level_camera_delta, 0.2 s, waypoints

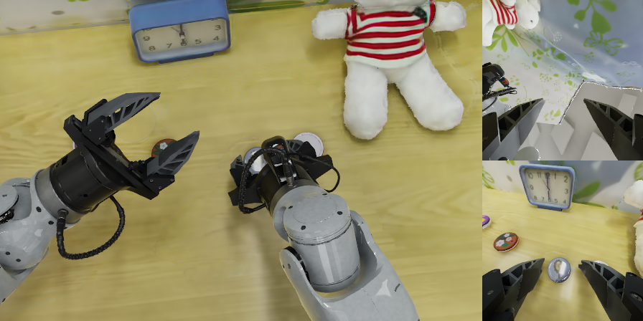R 33 1009 310, -26 70 66, 93 1 36, 63. L -81 776 282, 79 -46 39, -60 -70 39, 65. Camera 1047, 0 96 29, 100 0 0

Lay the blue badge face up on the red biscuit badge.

R496503499500500500501 L500500500500500500502
